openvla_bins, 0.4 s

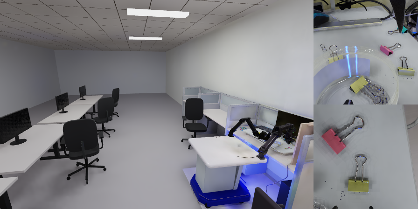R 1744 513 1971, 7 98 19, -11 19 -97, 24. L 1621 499 2058, 97 24 -3, -8 20 -98, 0. Camera 1122, 0 -97 -24

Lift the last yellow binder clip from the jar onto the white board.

104 110 153 129 96 102 29 128 128 128 128 128 128 0
